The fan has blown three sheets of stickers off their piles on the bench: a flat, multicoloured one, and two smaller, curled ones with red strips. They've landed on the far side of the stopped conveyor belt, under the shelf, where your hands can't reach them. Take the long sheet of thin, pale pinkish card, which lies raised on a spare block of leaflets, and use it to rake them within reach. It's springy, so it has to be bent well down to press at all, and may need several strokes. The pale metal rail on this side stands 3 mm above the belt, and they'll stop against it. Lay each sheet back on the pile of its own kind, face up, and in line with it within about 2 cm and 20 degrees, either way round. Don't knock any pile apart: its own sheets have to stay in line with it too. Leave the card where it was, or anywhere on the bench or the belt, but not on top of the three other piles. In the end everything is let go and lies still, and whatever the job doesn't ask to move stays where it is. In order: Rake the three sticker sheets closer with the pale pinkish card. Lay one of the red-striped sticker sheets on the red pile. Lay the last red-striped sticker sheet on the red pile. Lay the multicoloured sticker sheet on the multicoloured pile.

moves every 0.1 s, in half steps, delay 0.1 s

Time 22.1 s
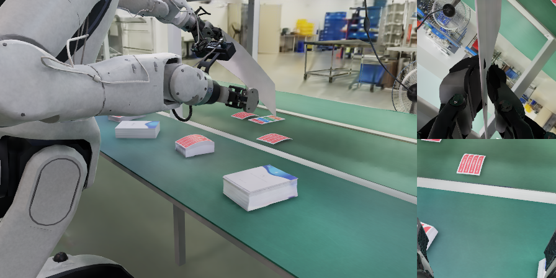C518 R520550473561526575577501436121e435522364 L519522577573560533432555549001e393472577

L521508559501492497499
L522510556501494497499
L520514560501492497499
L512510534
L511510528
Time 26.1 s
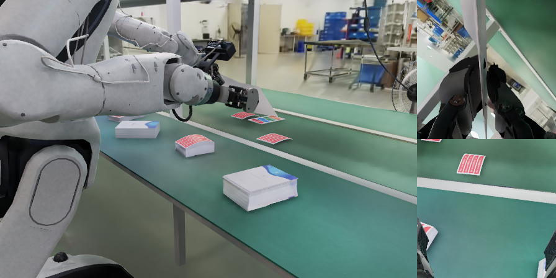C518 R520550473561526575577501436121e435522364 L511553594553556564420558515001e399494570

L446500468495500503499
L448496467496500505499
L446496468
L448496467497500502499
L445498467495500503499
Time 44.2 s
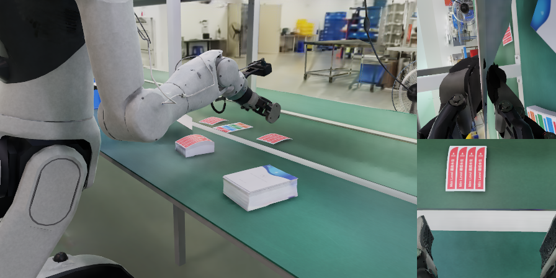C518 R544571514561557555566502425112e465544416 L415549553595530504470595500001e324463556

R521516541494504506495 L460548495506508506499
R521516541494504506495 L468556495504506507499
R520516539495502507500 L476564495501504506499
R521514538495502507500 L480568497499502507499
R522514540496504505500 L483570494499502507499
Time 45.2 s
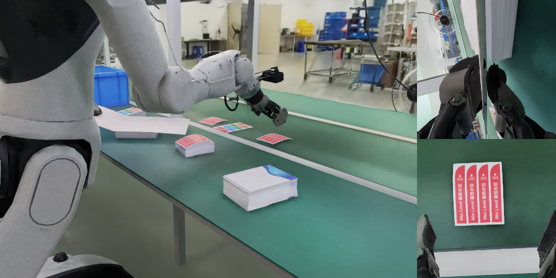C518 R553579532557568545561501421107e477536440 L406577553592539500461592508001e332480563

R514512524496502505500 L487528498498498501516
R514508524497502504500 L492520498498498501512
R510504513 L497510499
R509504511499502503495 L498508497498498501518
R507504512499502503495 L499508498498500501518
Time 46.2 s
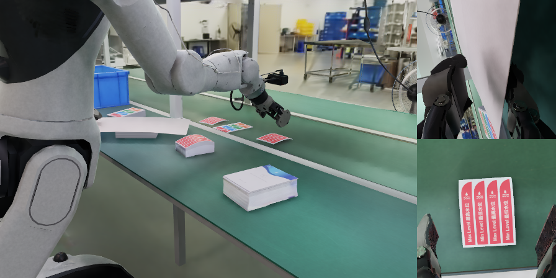C518 R557583540556572541559500419103e482528451 L404584552592539500461592507034e329487558

R503496505
hold
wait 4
R503528501496490497500 L475500500
R505556502494480497500 L450498500
R508570498491478496500 L431498504
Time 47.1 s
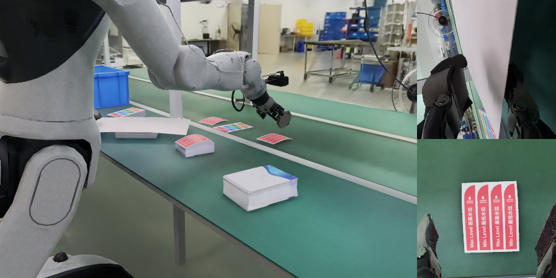C518 R558586542554573542563499422103e483525453 L403584551592538499462592507034e326487555

R511566499491478496500 L424494508497496504500e435490420
R506542499495488498500 L440472511490492503500e456466454
R504522495 L463452511486488503500
R503510501 L493436499480492502500
R500510500 L503430494476494502500
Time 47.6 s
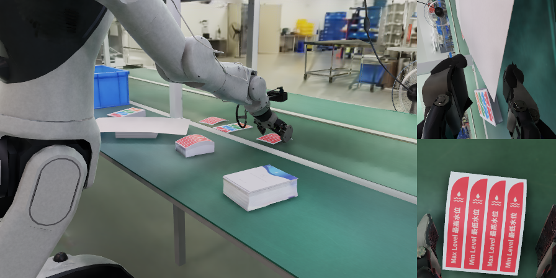C518 R560598541550574545571495430103e487521455 L391576554592539501461592497034e316480545

R500508500 L506440490478496501500e504438516
R497508499498500501470 L501472490488500500500e498470501
R496508497498500501470 L498494497
R494510494498500501480
R494510494498498501494
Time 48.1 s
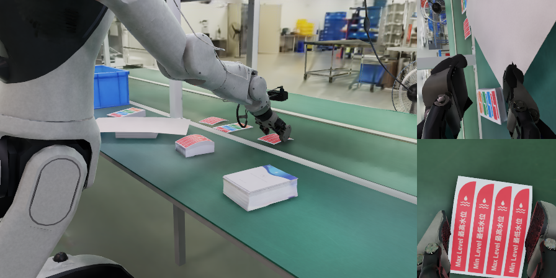C518 R560597542551573545571494430079e487520456 L391567553592539499461591486034e317470549

R494510494498498501494
R494512494498500501494
R492484490498500501504
R490460490
R497448495 Le479504466
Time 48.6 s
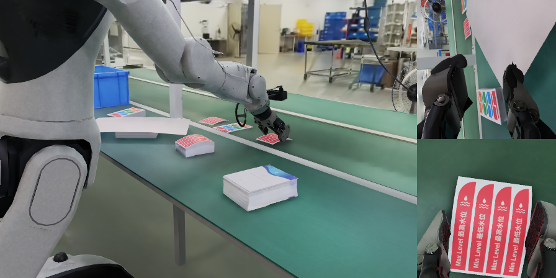C518 R559595541549575544571495430079e487522454 L391567553592539499461591486034e317470548

R500468500 Le471508456
R501478497 L501498506
R497476495
R501472497 Le475510455
R499480498 Le469514440
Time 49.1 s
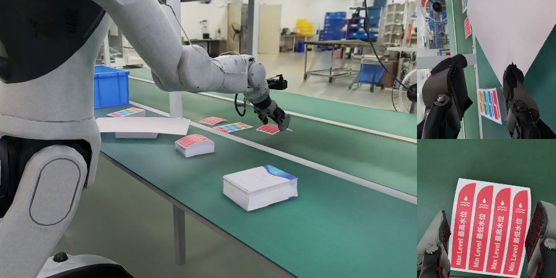C518 R558587540550574545571495430079e485526451 L391567553592539498461591486034e314471544

R501484497 L500498504
R498486497
R501486497 Le478514448
R499486498 Le474520437
R501486497 L500498504
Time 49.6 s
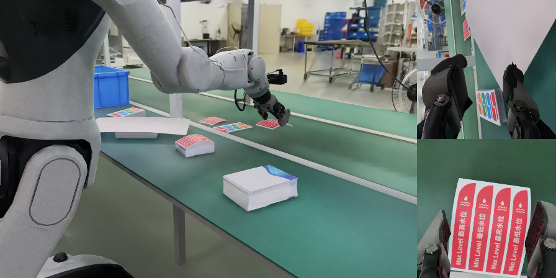C518 R558583540550574545571495430079e485527449 L391567553592539498461591486034e310474535

R501492497
Le491508471
Le491508471
hold
hold
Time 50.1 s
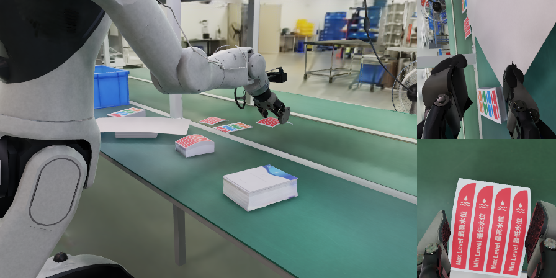C518 R558581540550574545571495430079e485527449 L391567553592539499461591486034e308476530

hold
hold
hold
hold
hold
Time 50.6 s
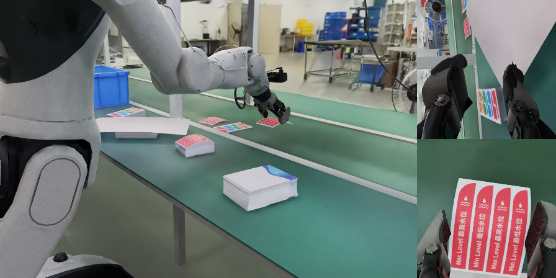C518 R558581540550574545571494430079e485528448 L391567553592539499461591486034e308476529

hold
R485500494 L527500508491490500500
R470498487500502500500 L554500516482480501500
R462500485 L570494514480478497508e499524487
R462500485500502500500 L569496512480478497508e500530484
R463500484 L569494517480476497509
R462500485501502502500 L571494516480478497505
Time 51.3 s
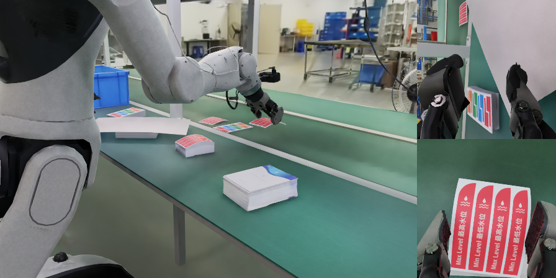C518 R551581536551574544570494429079e480533444 L404568558591541509465587465041e308481528

R461498483 L570494514480478497506
R462498485500502500500 L568496515479478496500
R463500484 L568496515479478496507
R462500485500502500500 L569496517480478497505
R463500482 L571494516480478497507
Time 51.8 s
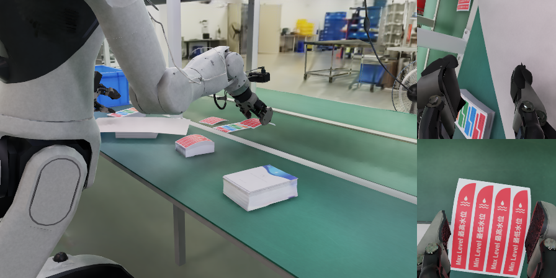C518 R541580532552574543569494428079e474537439 L421568563588543521475578443050e311490528

R462498485500502500500 L571494516480478497505
R462498485 L570494514480478497506
R460498486501502502500 L570494514479478496500
R462500485501504502500 L571494516479478496507
R463500484 L571494516480478497505
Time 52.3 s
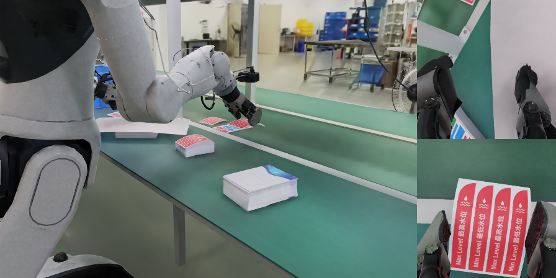C518 R532579528553574541567494426079e468541434 L437569568583547530490566426059e317504526

R460500486 L571492517480478497507
R462498485500502500500 L571494517479478496505
R463498484 L568496519482478496506
R462498485500502500500 L566500520482480496500
R461500483 L567500522480480497507
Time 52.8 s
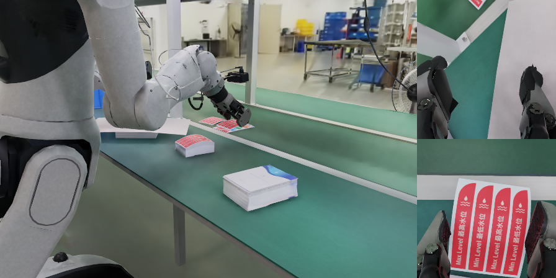C518 R523579524554574540565494424079e462543429 L453570573576552538507552415068e330521524

R460500486500502500500 L565502526481480499505
R462500485 L565502526482480496507
R460498486501502502500 L563504527482480496500
R462498485 L562506529483480498506
R462498485501502502500 L560506530483480498500
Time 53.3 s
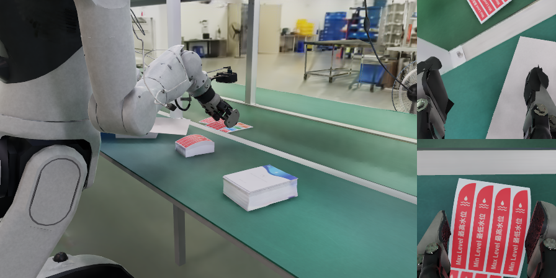C518 R513578519554574539564494423079e456544425 L468572580569558542524537410078e349533523

R462500485 L560508530481480499506
R460500486500502500500e460500486 L560508533483482498505
R459498484e456500488 L559508536483482498507
R457500485501502502500 L557512537483480498505
R462502485 L556510540483482498506
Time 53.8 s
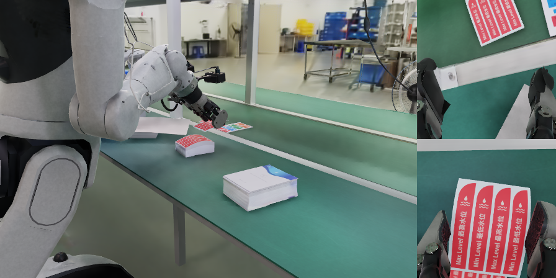C518 R504578515556574538562493422079e448544421 L482575589562565544540522411087e371538525

R463502486501502502500 L555512538484482500500
R464504485 L555510541484480500506
R464506485500502500500e458494487 L555512538484482500505
R473514488e459494488 L551512538484484500507
R479520491 L543510531486486499505
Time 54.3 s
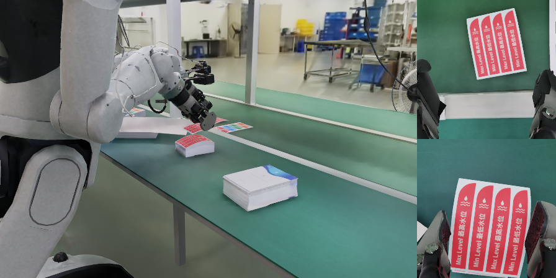C518 R496579511557574537561493421079e441544417 L495578598556571544554510416095e392535528

R488520491 L534506524490488499500
R492518493 L527506519493490499500
R493516495 L522506515493492499500
R494514497 L518504513493494499500
R494512497e486496499 L515504510496494500500
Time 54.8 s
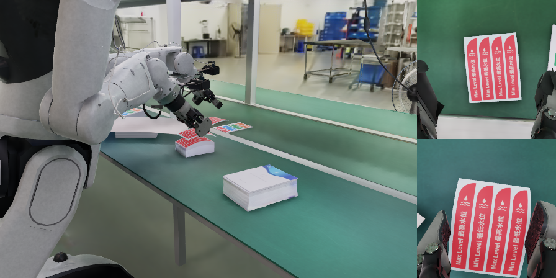C518 R493583510556574537560494421079e438543414 L502580604552574543561503421098e404530532

R496510497e486496499 L512504509496494500500
R498510497 L511504508496496500500
R498508497 L512502509496496500500
R498508497 L510502506
R499508498501502502522 L504502503
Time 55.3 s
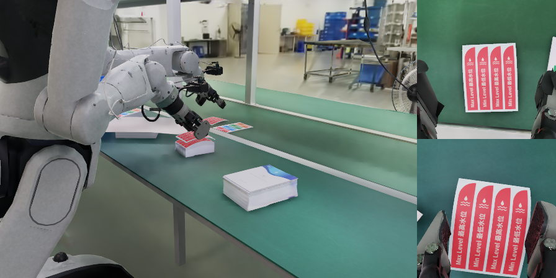C518 R492584509556574537561494421079e436543414 L505581606550575542564501423098e409526533

R502508499500502500522
R502504499500502500515
hold
hold
hold
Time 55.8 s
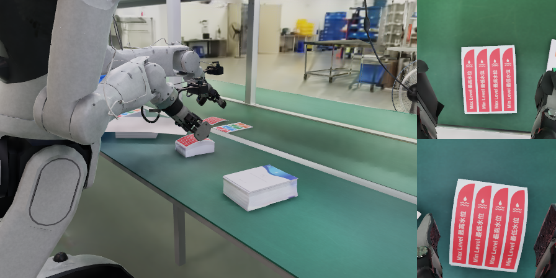C518 R492585509556574537560494420100e436543414 L506581606550575542564500423098e410526534

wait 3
R515476506500496500500 L500520500503502501500
R529450511500492500500 L503538501505506502500
R541434516503492496500 L503544498506508503500
R543444495506494494500 L506548499508510502500
R544456473510496492500 L507556501509512504500
R545466454510496490500 L502544499505508504500
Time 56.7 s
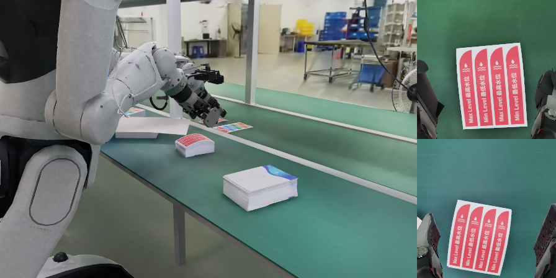C518 R499574510555572542565495424100e440544414 L506591607552573544560505420098e411525534

R543472449510496490500e499496441 L503522496
R541476445510498490500e496492440 L506508499
R541476445509498491500 L505510497
R541476445509496491500 L502510495500500500473
R542474447510496490500 L499510494498500501473
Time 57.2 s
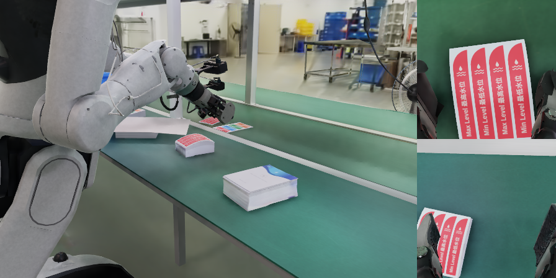C518 R510567498559563551567497426100e442542399 L507596608553572545558507419095e414523535

R542476444510498490500 L497512490497500502482
R542476444510498490500 L496512489497502502493
R541476445509498491500 L496512489497502502493
R541476445509496491500 L496514489497502502493
R538476449509496491500 L491486489
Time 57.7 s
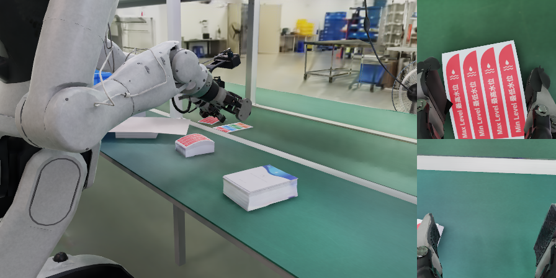C518 R520561485562552559569500428100e442538384 L507595608553572545558507419079e413523535

R532480455507498492500 L490462487
R524486466505500493500 L495448496
R513492479 L500466500
R504498491 L498474501
L496474500
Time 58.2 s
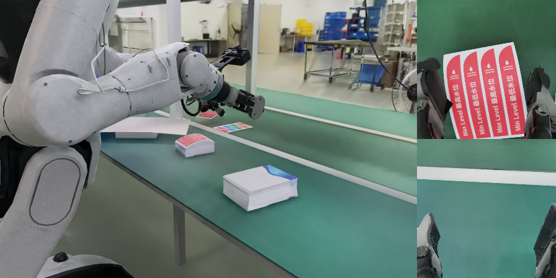C518 R527558477564545562570499428100e442533376 L506588605553573543558506419079e409526533

L497470502
L497478499
L498482501
L498484501
L497484502
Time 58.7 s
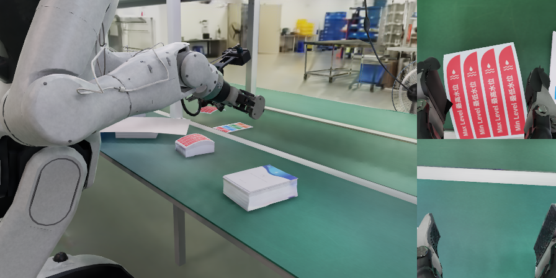C518 R527557477564545562570499429100e442533376 L506582605553573543558506419079e407527533

L497484502
L498484501
L498490501
hold
hold
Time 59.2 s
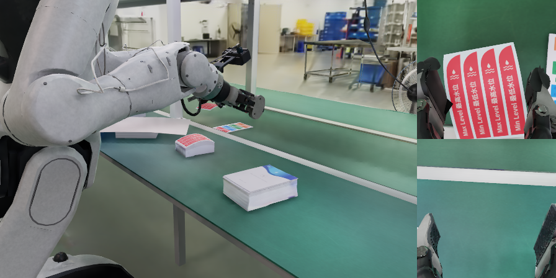C518 R527557477564545562570499429100e442533376 L506579605553573543558506419079e406528533

hold
L496498472501504502490
L494498444499508503490
L494500428498510501504
L498498426500510500500
L498498426500510500490
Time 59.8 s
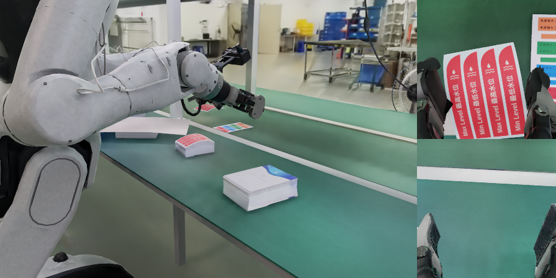C518 R527557477564545562570499429100e442533376 L504579595554574541554507416079e402532529

L498498426498512501490
L496496427498512501504
L498496426500510500500
L497498424500510500490
L497498424498510501490
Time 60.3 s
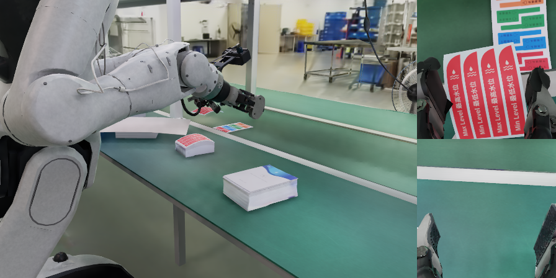C518 R527557477564545562570499429100e442533376 L503578577556574536546508412079e396536522

L496496427498510501504
L498496426497512499500
L496498427497512499490
L495498425500510500490
L497496424500510500504
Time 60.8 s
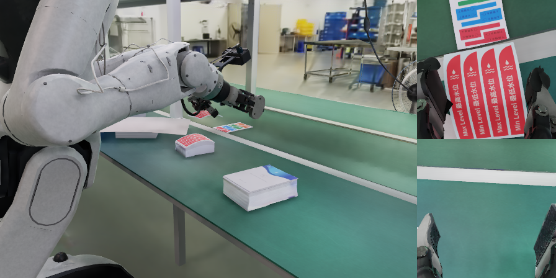C518 R527557477564545562570499429100e442533376 L502578560559575530538507408079e390538515

L497496424498512501500
L496496427498510501490
L496496427498510501490
L497496424498512501504
L496496427498512501500
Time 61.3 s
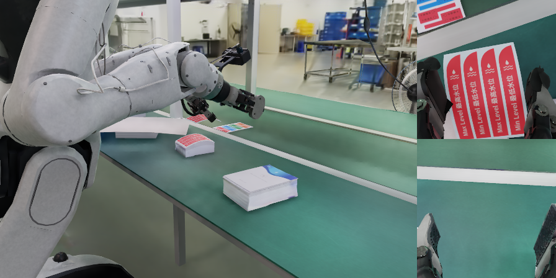C518 R527557477564545562570499429100e442533376 L500577542560576524529507405079e386539509

L496496427498510501490
L496496427500510500490
L497496424497510499504
L496496427497510499500
L498496455500506500490
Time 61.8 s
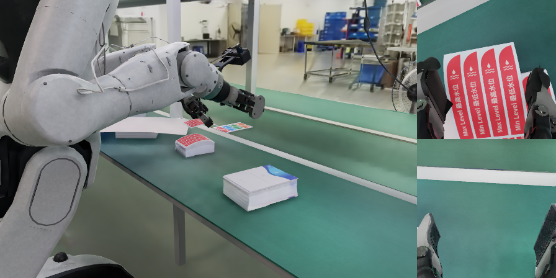C518 R527557477564545562570499429100e442533376 L499576524562576518520506402079e383540504

L495502462498506501490
L494506460498506501504
L495508462
L495512475499502498490
L494518485
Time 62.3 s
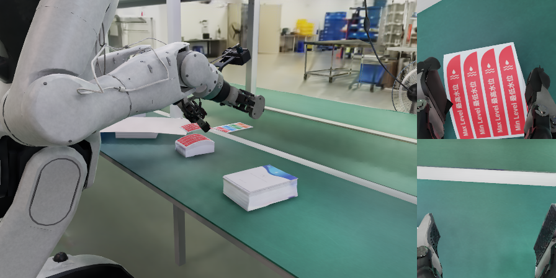C518 R527557477564545562570499429100e442533376 L498578515562577515516506401079e381540501

L492522490501500502504
L493518492e493500508
L496514493e493502508
L497512495500502500490
L497512495499502498504
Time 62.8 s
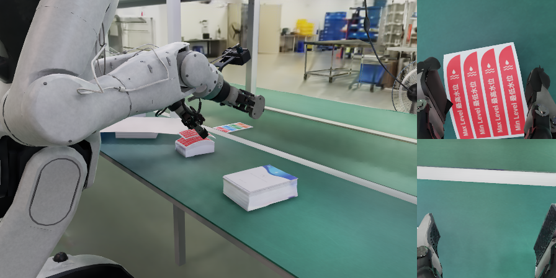C518 R527557477564545562570499429100e442533376 L496582513562577515516506402079e379540501

L495510496
L496510497501500502522
L499506498500500500522
L502502499500500500515
hold
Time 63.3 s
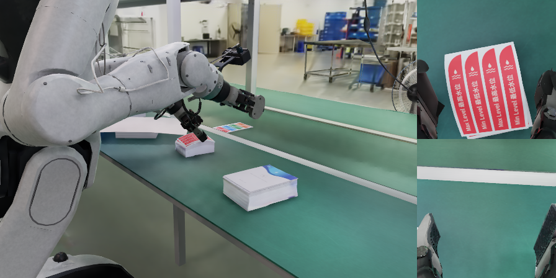C518 R527557477564545562570499429100e442533376 L496584512563577515516506401099e378540501

hold
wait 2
L521464513
L539430529
L543436549500496496495
L529472560500494496495
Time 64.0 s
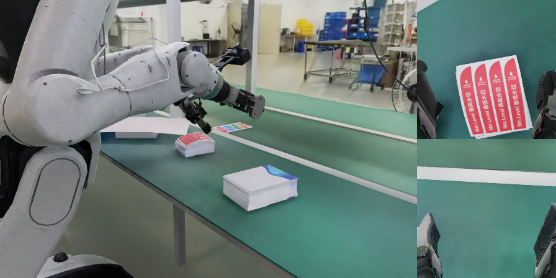C518 R527557477564545562570499429100e442533376 L500576516562577515516506401099e383540503

L516500566499492498491
L514504570499492498493
L512506571500492500490
L513506573500492500493
L514506570499492498490
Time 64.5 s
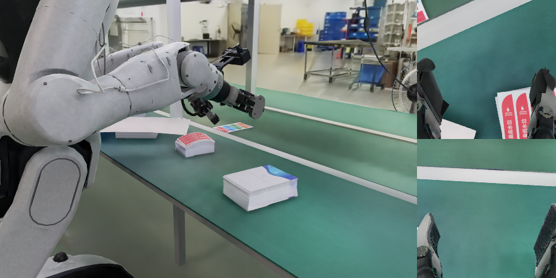C518 R527557477564545562570499429100e442533376 L504576532562576518523504403086e388539507

L513508573499490498493
L512508571500490500490
L512506571500492500493
L512506571499492498490
L511506574499492498493
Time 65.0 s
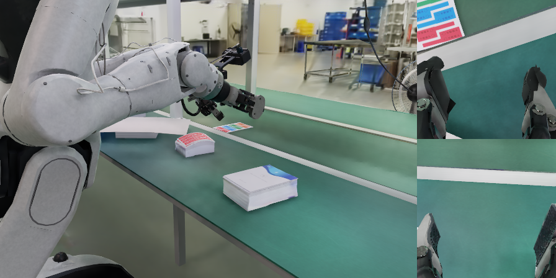C518 R527557477564545562570499429100e442533376 L508577549561576522530502405072e393538513

L513506573500492500491
L513506573500492500494
L514506570499492498490
L512506571499490498493
L506502544
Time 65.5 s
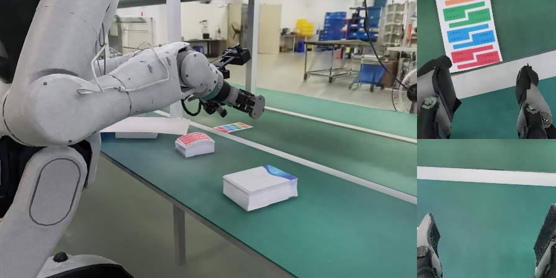C518 R527557477564545562570499429100e442533376 L511579566560576525537501407058e399535519

L506502540500496500493
L507504542499496498493
L507502546
L504502528500498500500
L504500523500496500494
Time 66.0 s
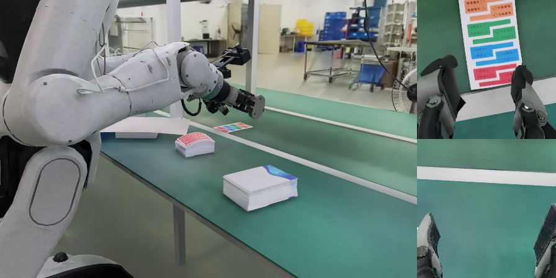C518 R527557477564545562570499429100e442533376 L513580576560575527541500409050e403533524

L504502523500496500494
L504500523
L504500519
L504500519500498500500
L501500518
